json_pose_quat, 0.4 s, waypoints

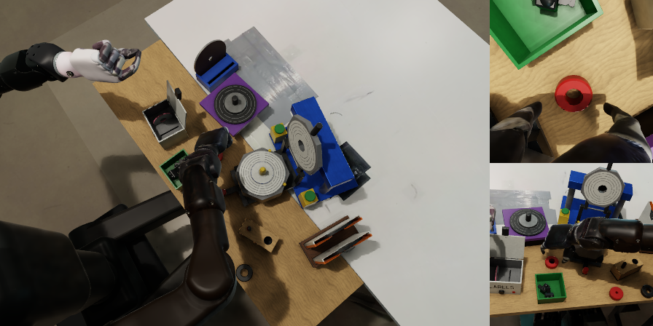R 462 99 41, 0 0 -100, 43 90 0, 59, tips -19 72 184, -19 144 191, -27 87 128, -44 92 126, -64 97 121. L 423 298 294, 100 8 0, 7 -96 27, 0, tips -2 112 160, -3 141 166, 13 111 115, 30 104 112, 46 110 111. Camera 399 -187 917, 13 24 -96, 85 -52 -1
{"right": {"position": [0.462, 0.099, 0.041], "rotation": [0.002, -0.220, -0.976, -0.001], "gripper": 0.059, "thumb": [-0.019, 0.072, 0.184], "index": [-0.019, 0.144, 0.191], "middle": [-0.027, 0.087, 0.128], "ring": [-0.044, 0.092, 0.126], "little": [-0.064, 0.097, 0.121]}, "left": {"position": [0.423, 0.298, 0.294], "rotation": [0.068, 0.697, 0.122, 0.703], "gripper": 0.000, "thumb": [-0.002, 0.112, 0.160], "index": [-0.003, 0.141, 0.166], "middle": [0.013, 0.111, 0.115], "ring": [0.030, 0.104, 0.112], "little": [0.046, 0.110, 0.111]}}

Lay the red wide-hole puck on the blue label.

{"right": {"position": [0.461, 0.102, 0.008], "rotation": [0.006, -0.219, -0.976, -0.001], "gripper": 0.066, "index": [-0.019, 0.143, 0.191]}, "left": {"rotation": [0.067, 0.697, 0.121, 0.704]}}
